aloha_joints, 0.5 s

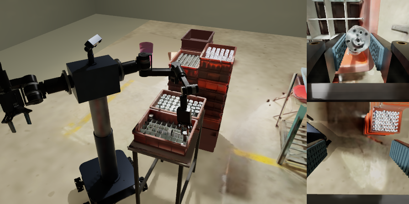R joints 53 -1 -108 102 122 -19, 354 -490 478, 32 2 -95, 61 -77 19, 84. L joints 0 30 -82 96 -87 30, 536 458 167, 9 7 -99, 79 61 11, 33. Torso joints 351. Base. Head 45 42. Camera 1498 -348 1279, -72 41 -56, 49 87 0
[-0.007, 0.521, -1.431, 1.668, -1.525, 0.531, 0.39, 0.925, -0.016, -1.881, 1.788, 2.136, -0.333, 1.00, 0.351, 0.000, 0.000, 0.000, 0.787, 0.734]

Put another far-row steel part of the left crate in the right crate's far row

[0.113, 0.539, -1.406, 1.710, -1.420, 0.525, 0.00, 0.925, -0.016, -1.881, 1.788, 2.136, -0.333, 1.00, 0.351, 0.000, 0.000, 0.000, 0.787, 0.733]
